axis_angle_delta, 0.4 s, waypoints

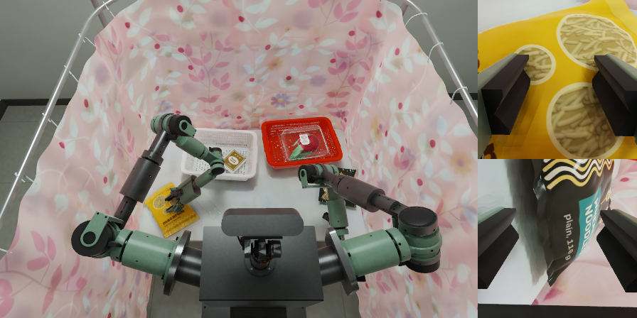R 293 -375 54, 81 -29 -51, 48 -18 86, 54. L 304 382 49, -19 72 -66, 97 25 0, 43. Camera -183 29 1303, 50 2 -87, 0 -100 -3

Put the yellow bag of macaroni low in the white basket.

right position: 0.0 0.1 0.1; rotation: 0.87 0.25 -0.43 0.4; gripper: 5.7
left position: -1.0 0.4 -0.2; rotation: -0.09 0.01 -1.00 4.5; gripper: 4.5
